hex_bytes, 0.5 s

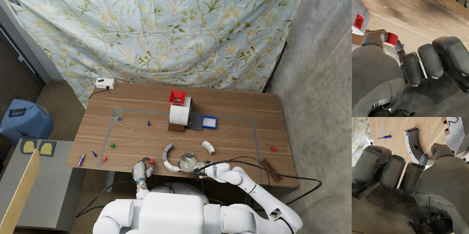R 68 1222 457, 0 79 61, 96 16 -21, 13, tips -32 -161 231, -30 -181 231, -9 -152 134, 12 -153 130, 32 -157 124. L -137 1280 482, 42 70 58, -78 -6 63, 16, tips -50 155 225, -51 183 227, -23 155 128, -2 156 126, 18 164 119. Camera 1329, 1 84 54, 100 -1 0

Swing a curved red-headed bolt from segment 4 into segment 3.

67D5AC8958A38F351FFB782A7C17DE81B85A7D58008008008008008008008008008737AB88F7F8800807FFF800800800800800800800800800800800800800800800
